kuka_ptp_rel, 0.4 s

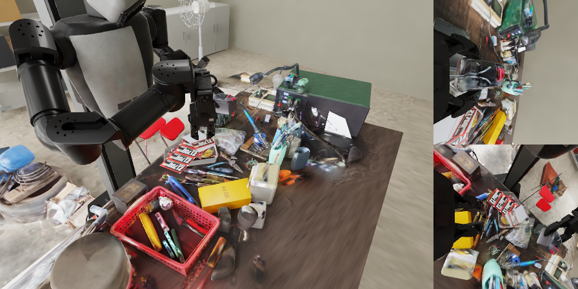R joints -67 -24 71 -114 5 45 90, 336 53 210, -24 29 -93, 76 65 0, 27. L joints 87 21 32 -141 44 -5 -1, 211 400 150, 87 2 -49, 7 -100 7, 77. Camera 762 -529 733, -42 67 -61, 84 54 1

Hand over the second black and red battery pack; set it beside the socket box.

R: GRIP(25.7)
L: PTP_REL {A1 -11.32, A2 -1.70, A3 4.33, A4 5.44, A5 3.02, A6 7.09, A7 10.28}
L: GRIP(35.5)
